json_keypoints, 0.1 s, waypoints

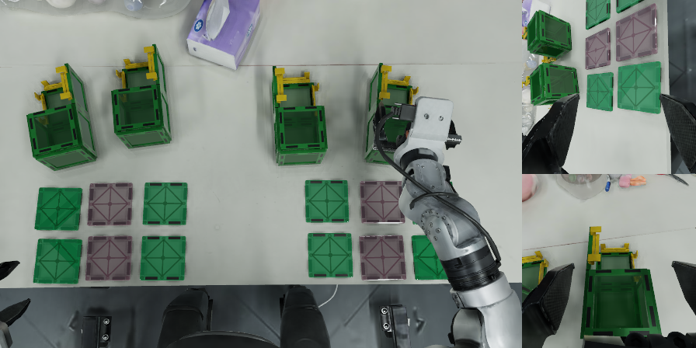R 410 -239 133, 87 -7 -49, -7 -100 0, 85. L 123 336 102, 60 -51 -62, -74 -4 -68, 67. Camera 123 -20 860, 24 1 -97, 4 -100 0
{"right": {"points": [305.7, -230.7, 191.5, 413.9, -186.2, 132.6, 406.1, -290.8, 132.6]}, "left": {"points": [50.8, 396.7, 177.1, 90.6, 334.4, 73.1, 154.5, 337.6, 131.8]}}

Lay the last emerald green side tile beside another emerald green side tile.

{"done": true}
